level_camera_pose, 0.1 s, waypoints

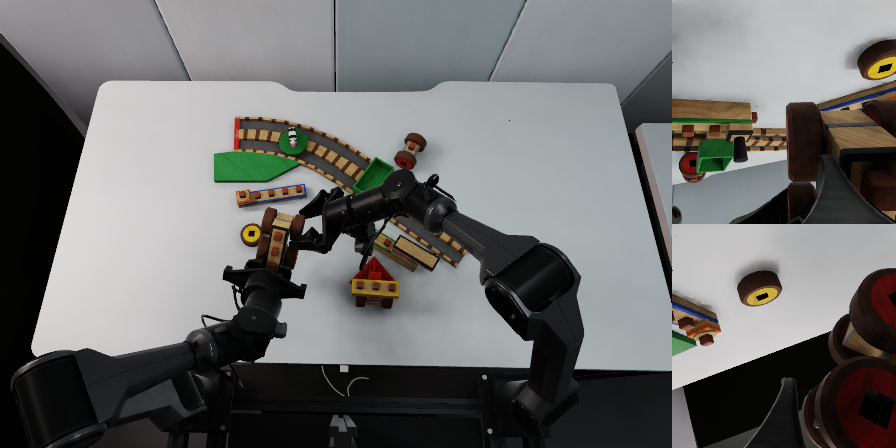R -68 800 307, -81 58 -7, -17 -34 -93, 74. L -121 811 243, 9 68 73, -97 -11 22, 31. Camera 954, 0 93 37, 100 0 0
R483700327419558493483466407074 L470703311509568573403489522031

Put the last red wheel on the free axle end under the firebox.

R484700326419559494483467407074 L469703311508568573403489521015
